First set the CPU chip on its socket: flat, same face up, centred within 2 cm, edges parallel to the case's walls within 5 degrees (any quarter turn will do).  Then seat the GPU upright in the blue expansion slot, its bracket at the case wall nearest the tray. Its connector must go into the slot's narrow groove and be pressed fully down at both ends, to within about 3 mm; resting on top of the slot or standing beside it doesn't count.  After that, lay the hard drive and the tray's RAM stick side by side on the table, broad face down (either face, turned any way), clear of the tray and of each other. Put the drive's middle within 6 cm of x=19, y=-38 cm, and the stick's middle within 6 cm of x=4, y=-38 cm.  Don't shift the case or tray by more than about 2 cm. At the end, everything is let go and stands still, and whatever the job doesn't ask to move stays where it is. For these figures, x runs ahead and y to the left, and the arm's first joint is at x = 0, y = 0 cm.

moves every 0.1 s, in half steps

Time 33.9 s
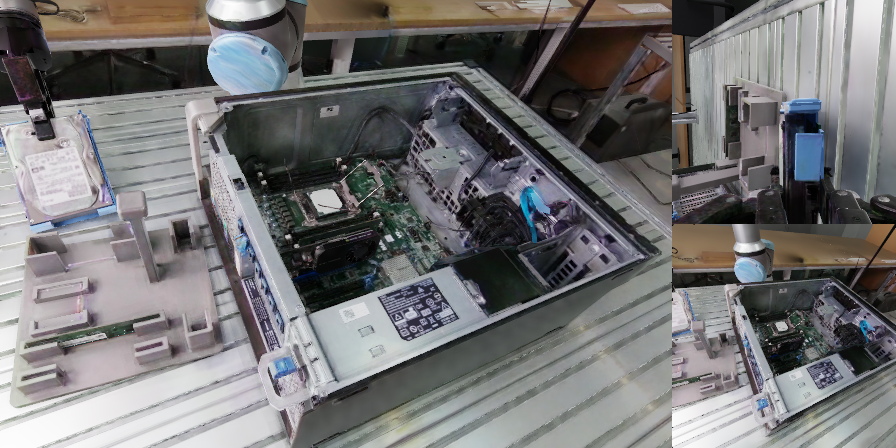C548 R414605364543550425475586544025

R498504501
hold
hold
R498506501500500500540
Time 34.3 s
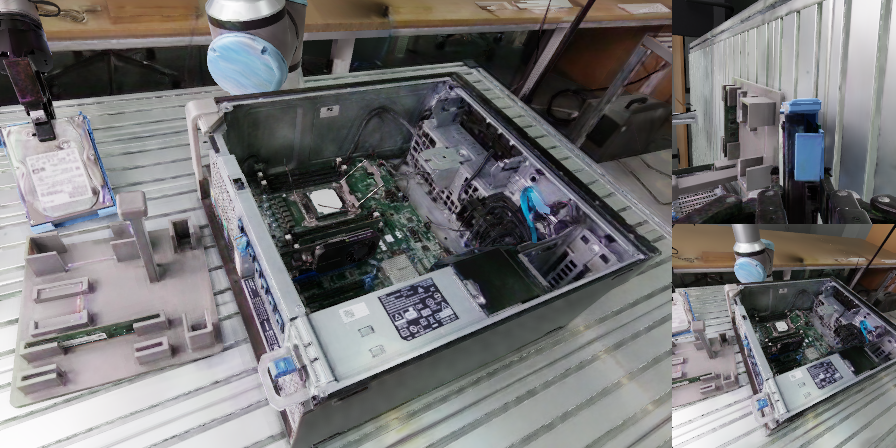C548 R414606364543550425475586544025

R498512501500500500540
R498518501500500500540
R498522501500500500540
R500524500500500500540
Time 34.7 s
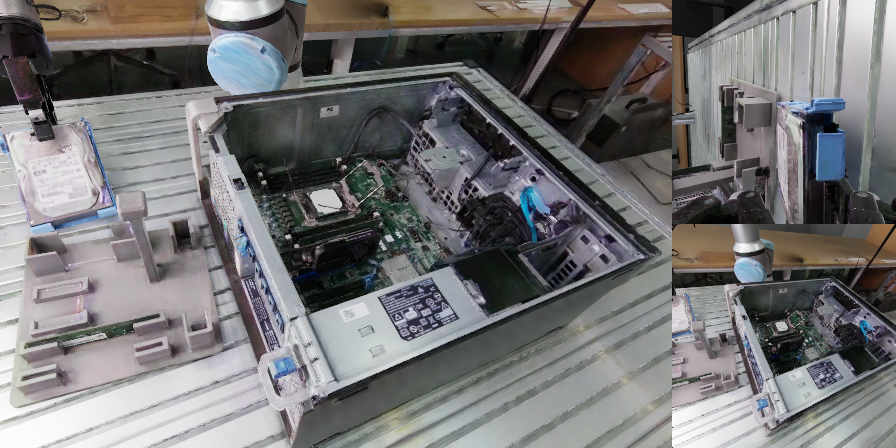C548 R414608364543550425475587544052

R500526500500500500540
R497526504504500503530
R497524506506500503525
R493520513514500509523
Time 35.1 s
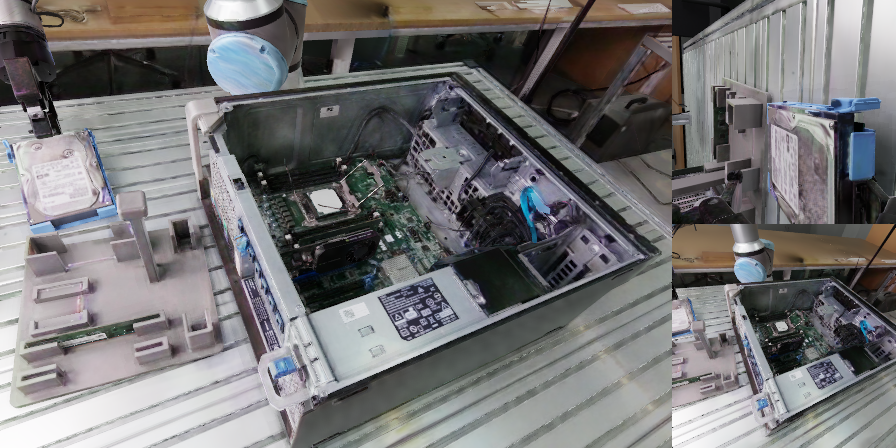C548 R414611365543551425475586545082

R490516519520500512513
R487512523525500514500
R484510526529500517500
R482496527532500519500
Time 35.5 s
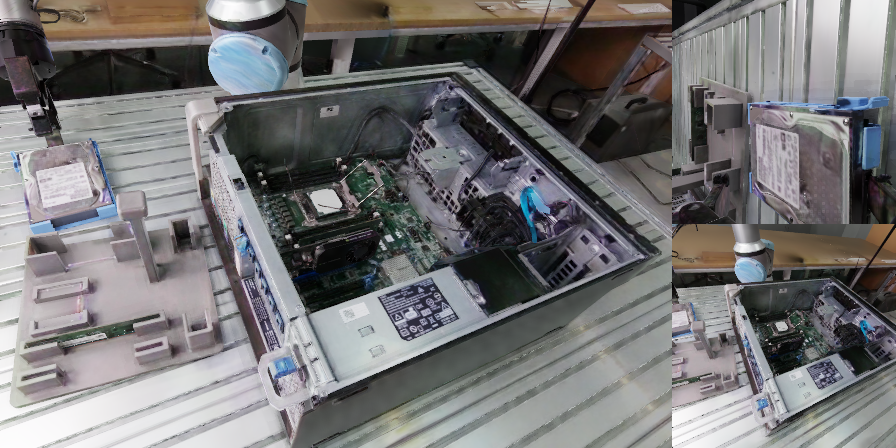C548 R413612367540560431470580552090

R482486530536500522500
R482466527536500522500
R486448525535500520500
R490450519529500517500
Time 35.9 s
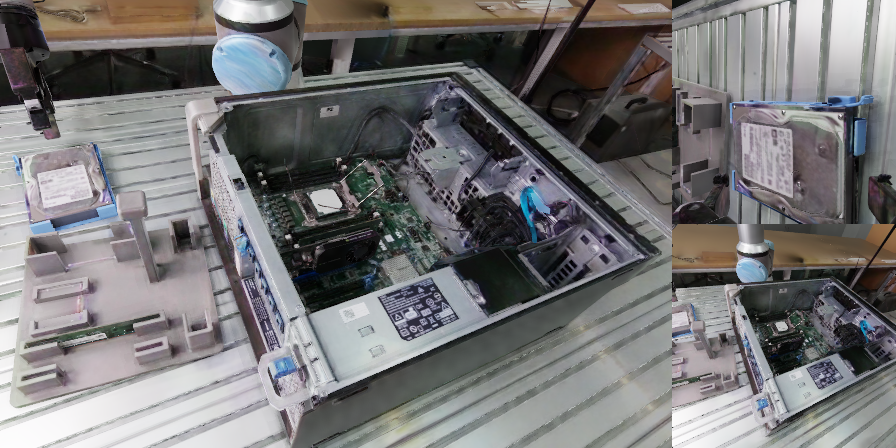C548 R411610370534573440464569563090

R491454514523500513500
R493468508514500509500
R496480505507500505500
R497488504
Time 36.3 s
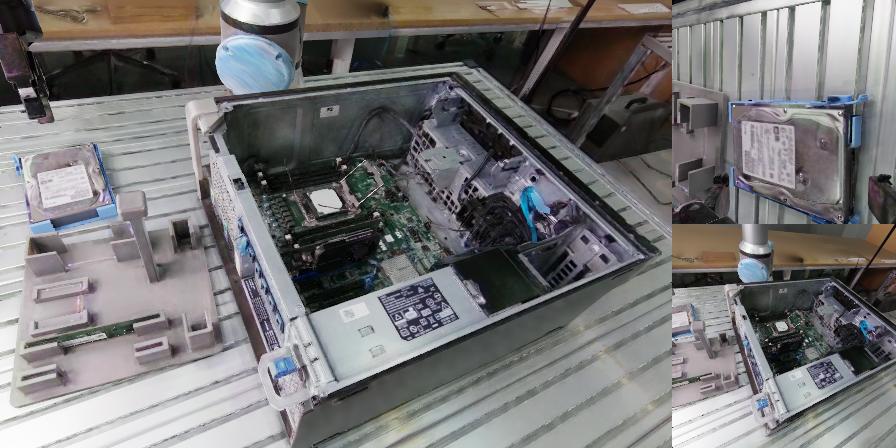C548 R410605371531578446462563568090

R498494501
R498496501
hold
hold
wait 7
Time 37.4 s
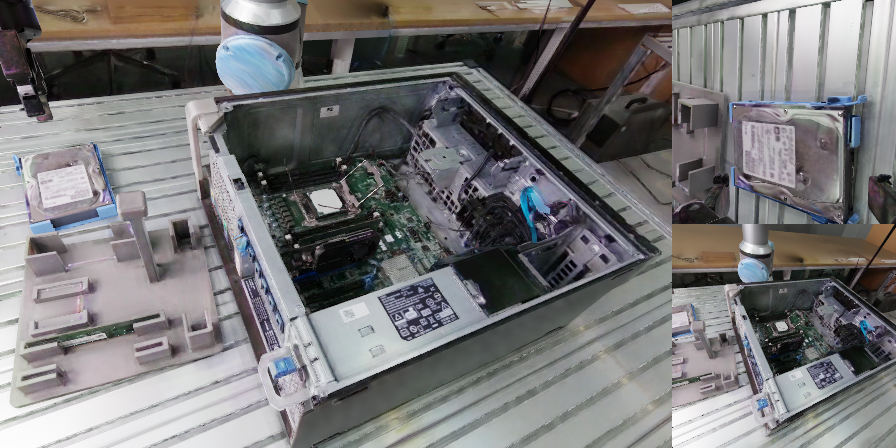C548 R410605372531578446461562568090

R503482496503500501460
R503464494503500501460
R519452468512504505460
R533446442520506508490
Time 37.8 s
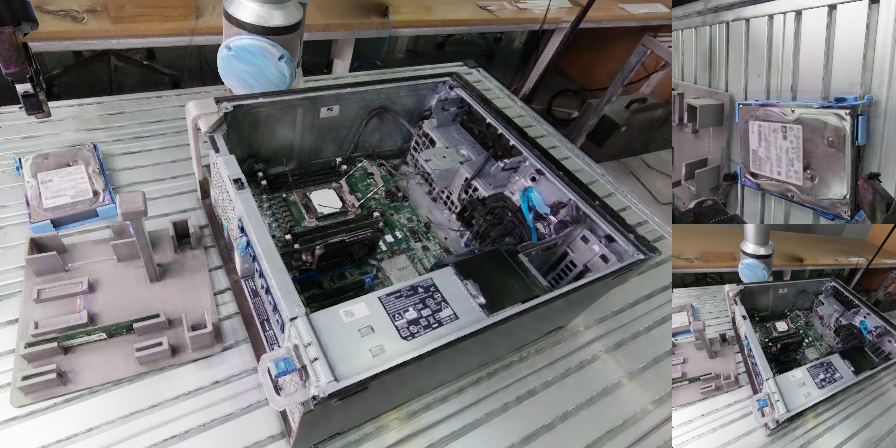C548 R411601370530580448461560569073

R556456404532512515460
R573468372541514519460
R589480346549518524474
R601486330552520527474
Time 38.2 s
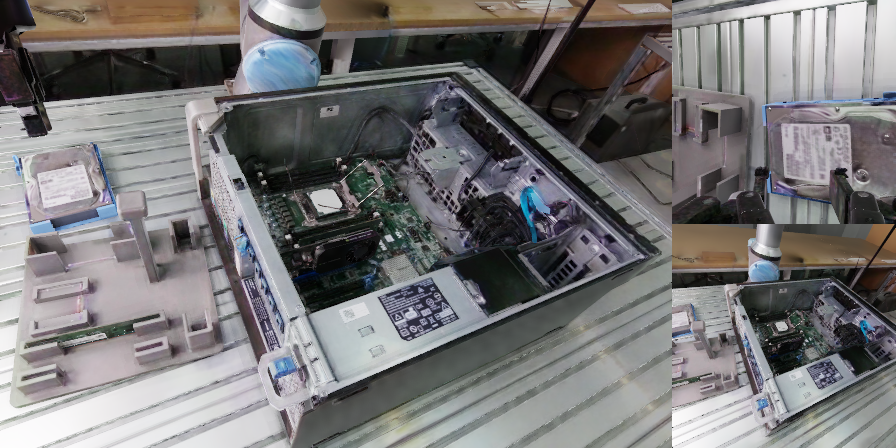C548 R418597357522589460461545580039

R606490321552520527479
R607492314550518528491
R607498312546514524500
R609502311541512522500
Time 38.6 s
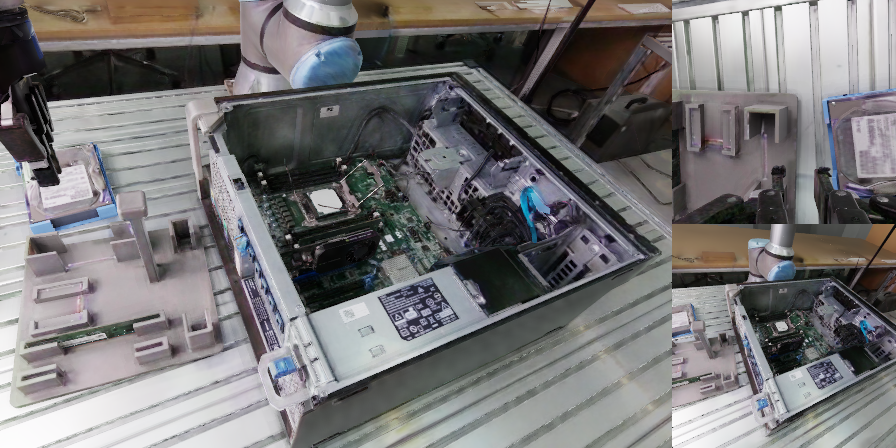C548 R431596335510597480464523590024

R611508310534508518500
R609512311531504516500
R601524326527502513500
R594534341523500510500
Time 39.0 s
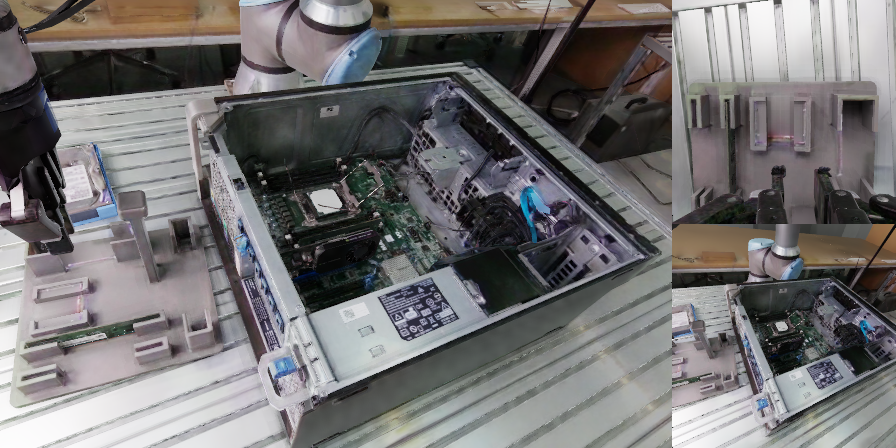C548 R443597313503600493465508593024

R573550379518500509500
R554564413513500504500
R533562447508500503500
R518554470
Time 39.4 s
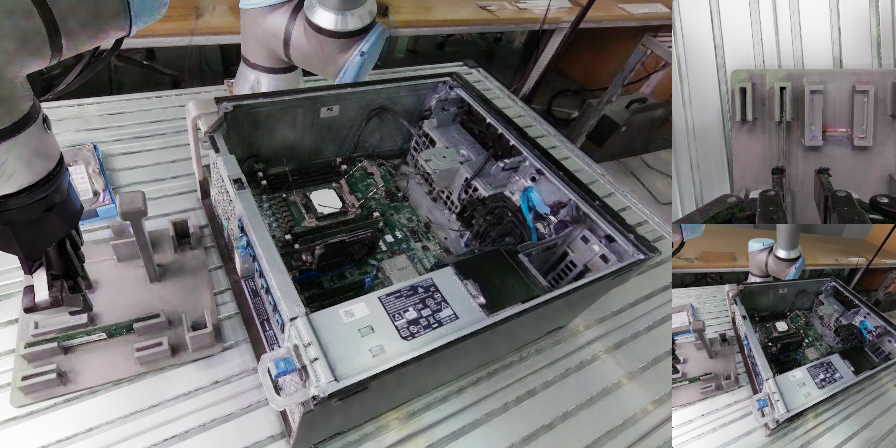C548 R450603301501600499465501594024

R510538484
R505524493
R503514496
R502508499
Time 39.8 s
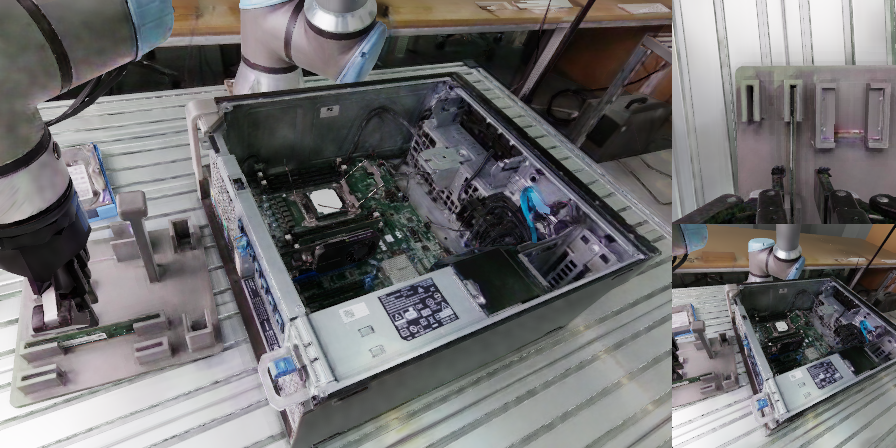C548 R451607299500600500465500594024

R500506500
R500504500
R500504500
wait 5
R500522500
R499542498
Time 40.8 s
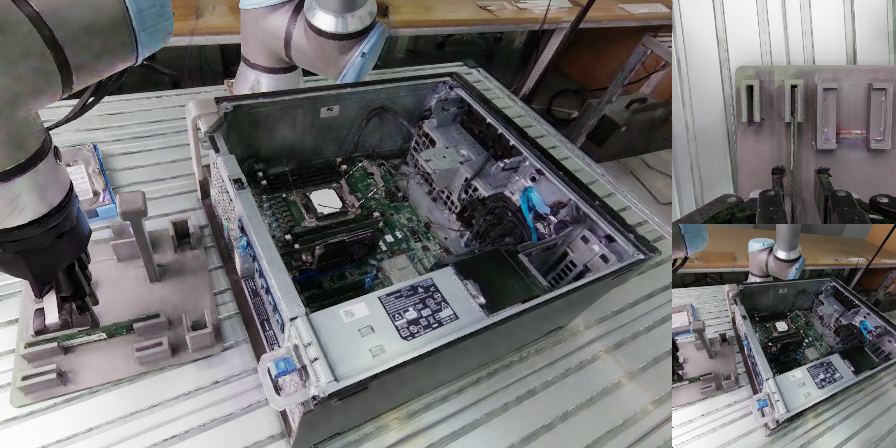C548 R451608299501600500465500594024

R500556500
R500564500
R500554500
R501542502
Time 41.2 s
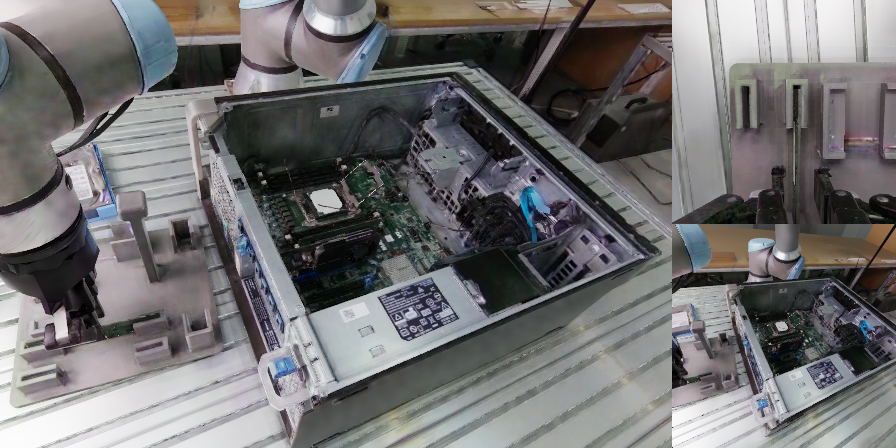C548 R451615299501600500465500594024

R501528502
R501516502
R501508502
R501504502
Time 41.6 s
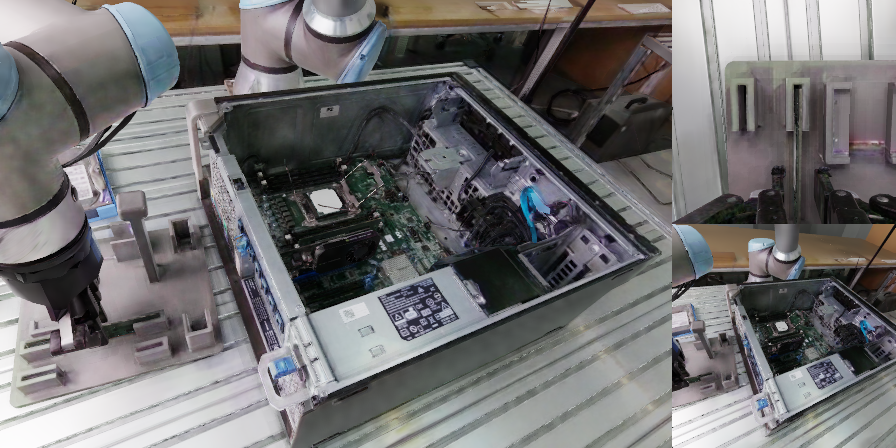C548 R451617299501600500465500594024

hold
hold
hold
hold
R499498498500502500476
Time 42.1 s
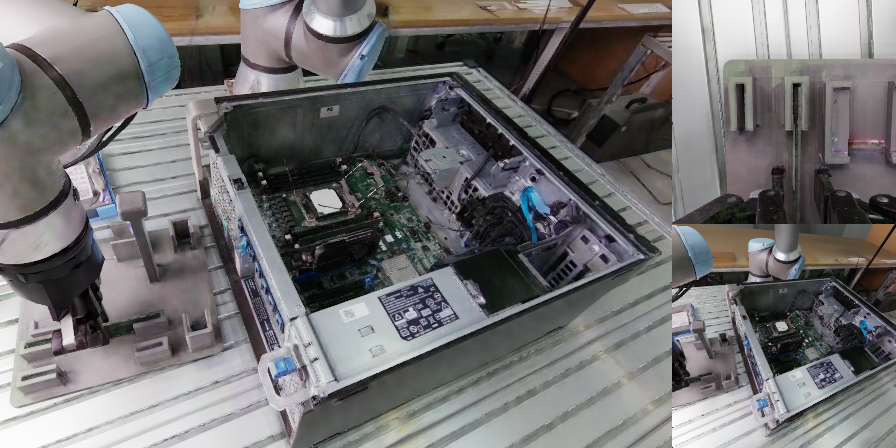C548 R451617299501600500465500594024

R499498498500502500476
R499498498500502500476
hold
R499498498500500500486
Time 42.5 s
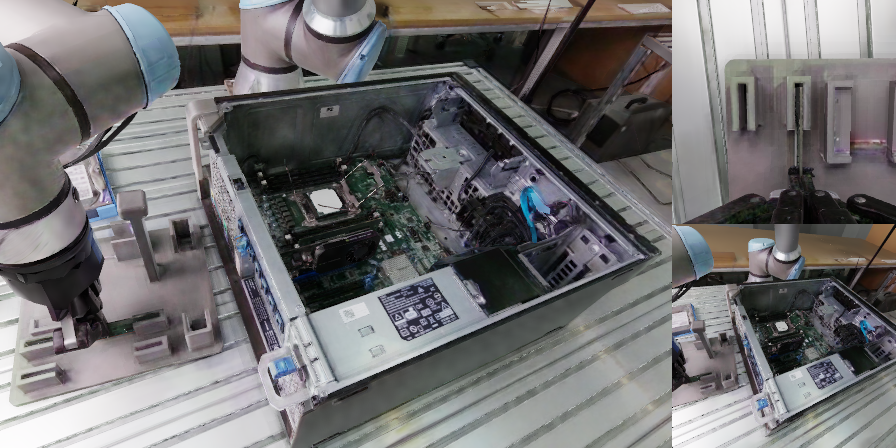C548 R451617299501600500465500594003

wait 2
R500482500
R500466500
R500442500
R499422498
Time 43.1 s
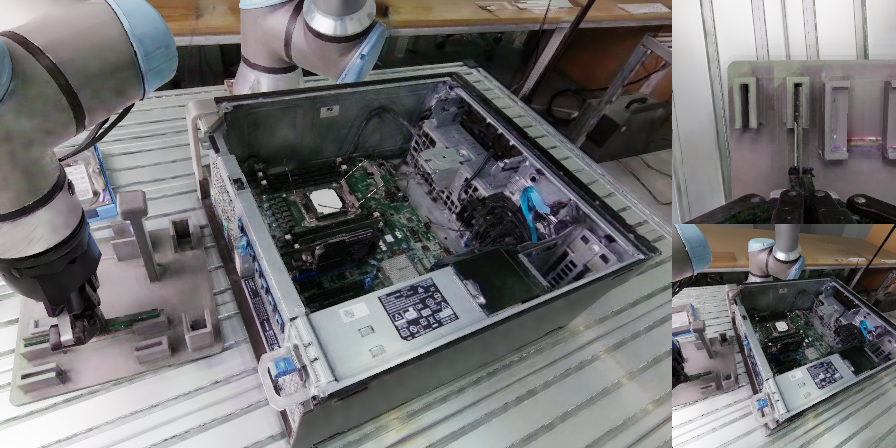C548 R451614299501600500465500594002

R482402505
R465386511
R415402532
R374422552
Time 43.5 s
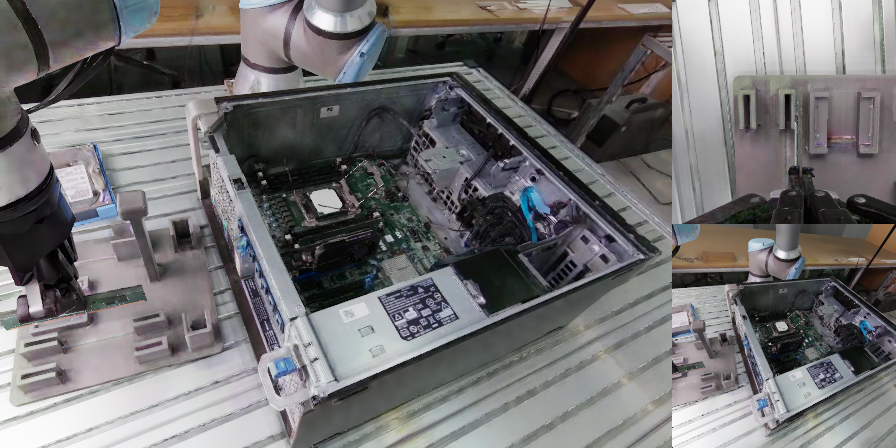C548 R447603301501600500465500594003

R359448593492500497498
R359466627484500495498
R379482662475498490498
R397492684468498490498
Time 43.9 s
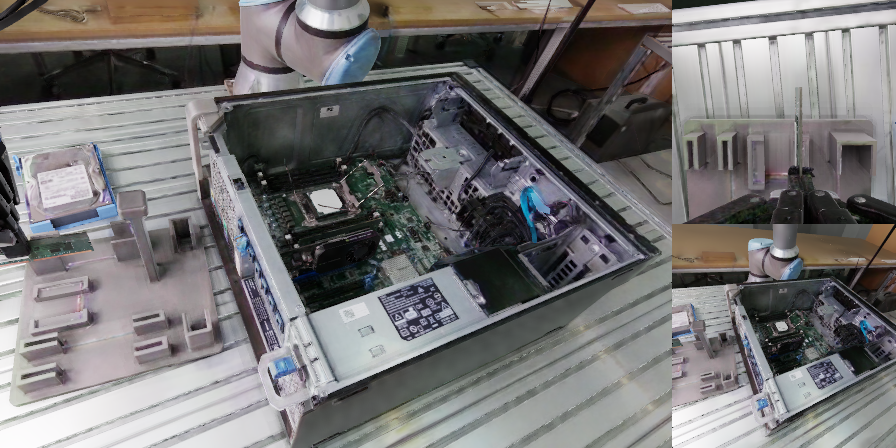C548 R430598314503600495465506594003

R412502696460494484498
R423508704455492483498
R431514707451488480498
R434518708448486477498
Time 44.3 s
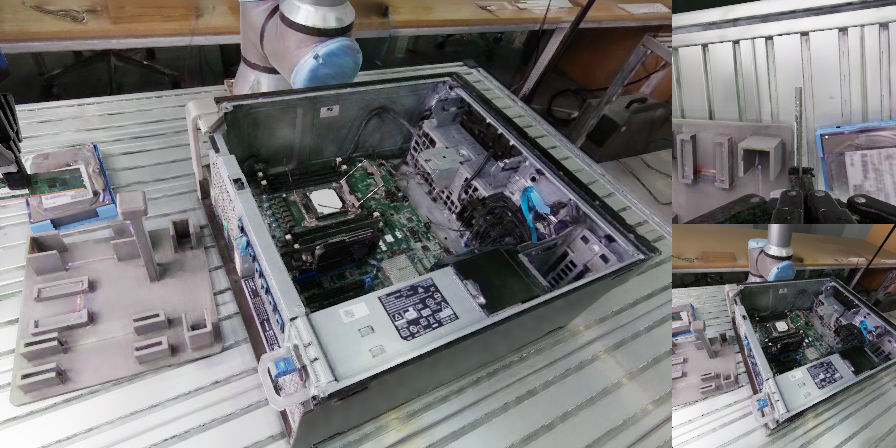C548 R420598339511597479464524590003

R437518708445486477498
R438520707442486476498
R438522707442486476498
R437524706441486477498
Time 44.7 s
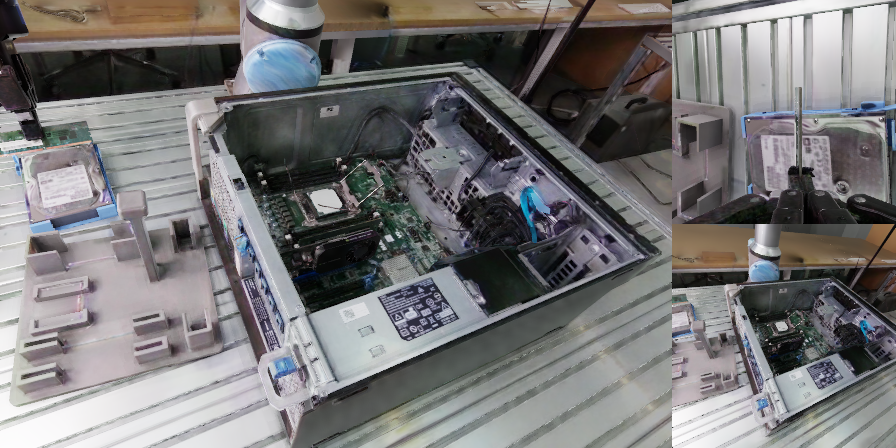C548 R412601364524588459462547580003

R442544688448488482498
R445566668455490483498
R453580630468494490498
R463592598478496493498
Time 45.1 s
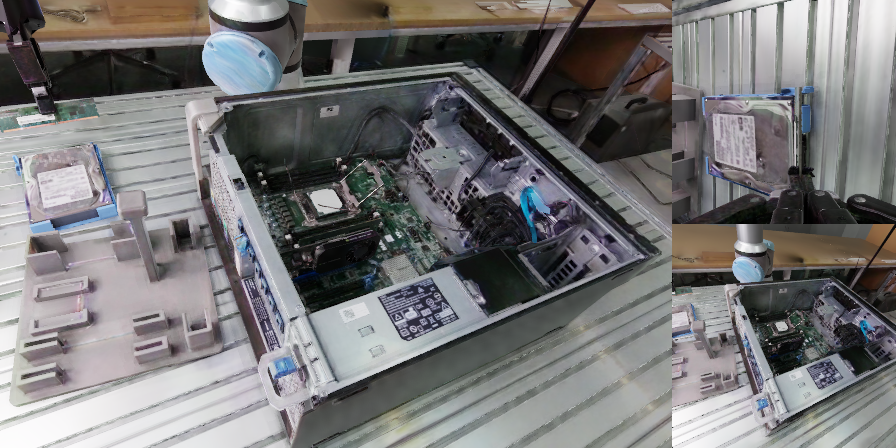C548 R405608384532577445463564568003

R475584565487498496498
R484572540493498499498
R491554522
R497538511
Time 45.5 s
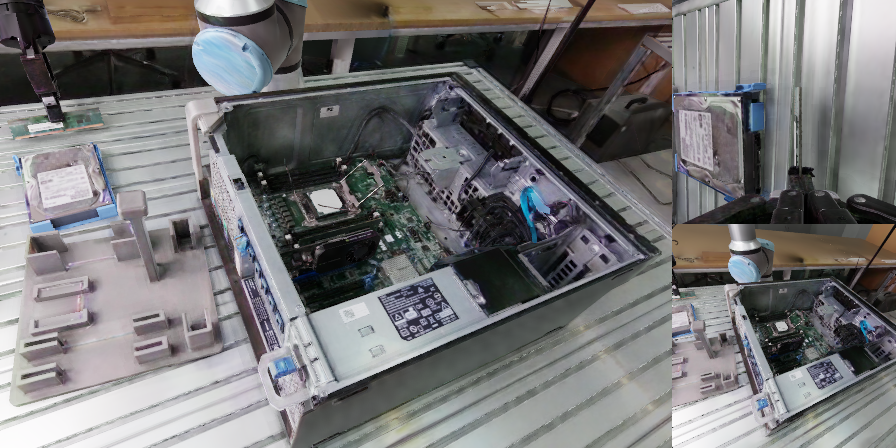C548 R403617390533574442463567565002

R500524504
R501514502
R501508502
R501504502
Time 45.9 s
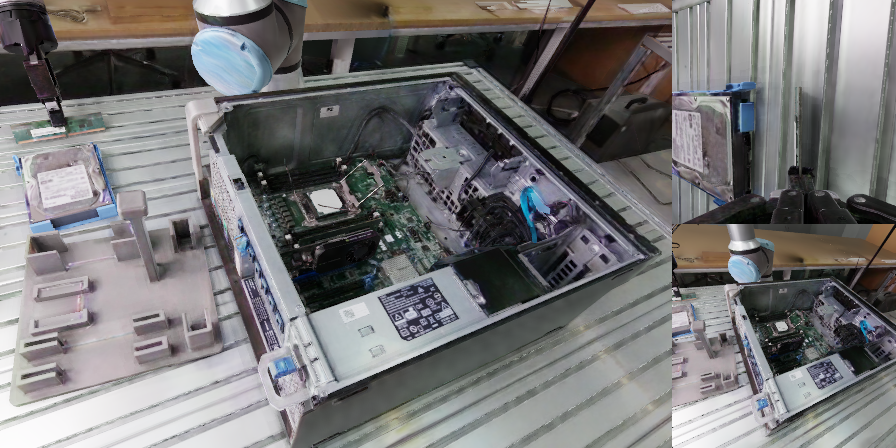C548 R403619391533574442463567564002

hold
hold
R499500503500500500528
R499500503500500500528
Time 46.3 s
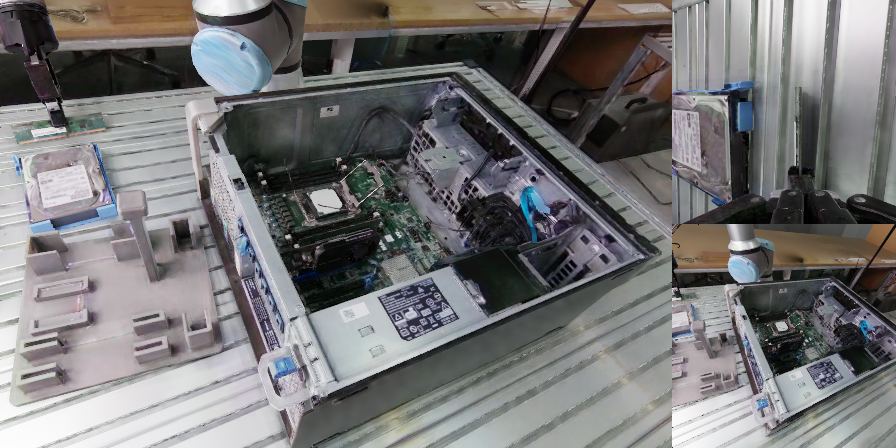C548 R403619391533574442463567564002

R494498510500500500528
R490496519500500500528
R483480529505500502519
R478464536508500503500
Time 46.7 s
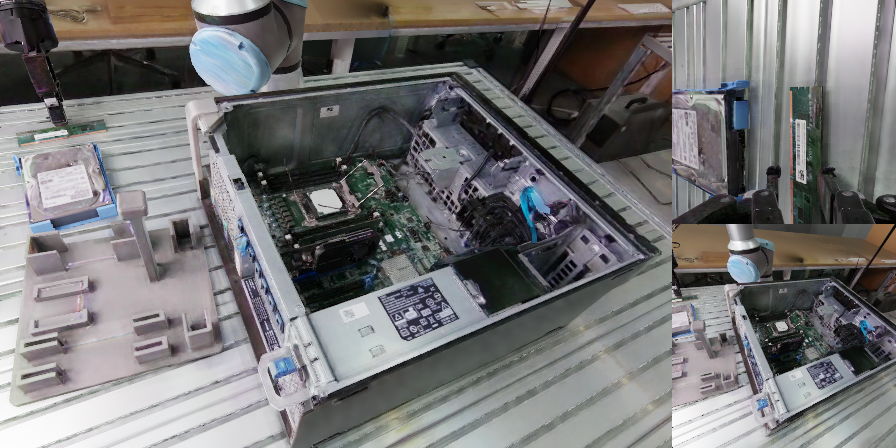C548 R402619393533574442463567565030

R482426530518500509500
R486392521526500516500
R492368511532500519500
R496356502536500522500
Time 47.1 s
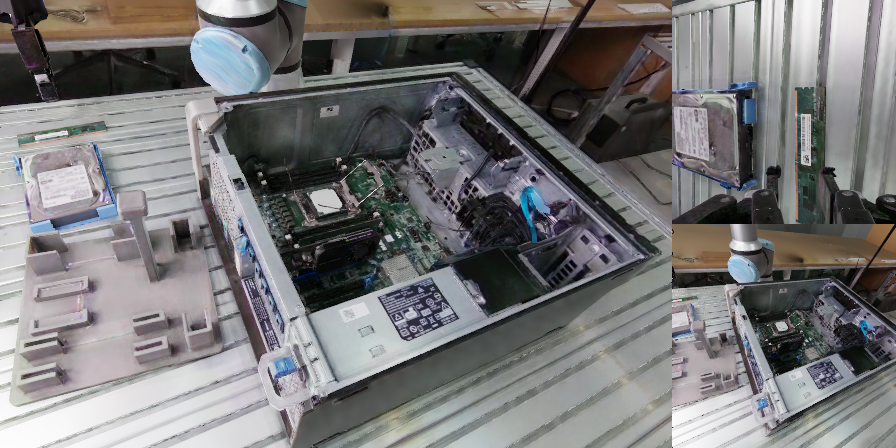C548 R400608396530581450460559570030

R499366498532500519500
R501380497530502518500
R501408497523502513500
R501432497516500510500
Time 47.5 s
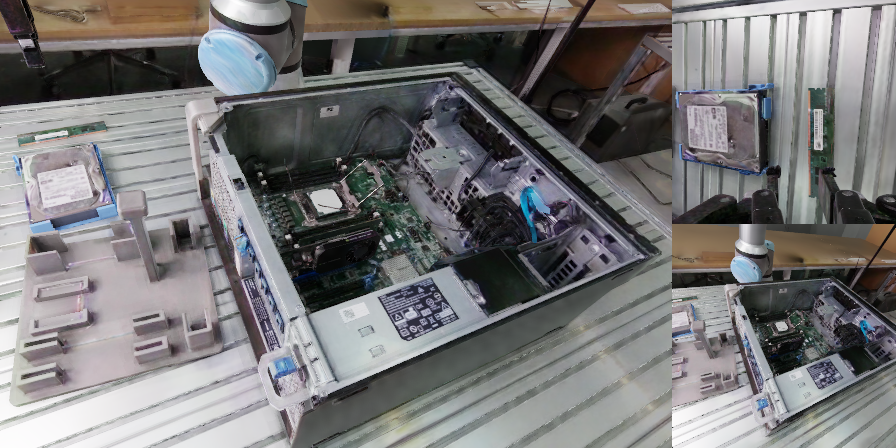C548 R400594396523589460456546577030

R501456497510500506500
R501472497506500503500
R501484497
R499490498
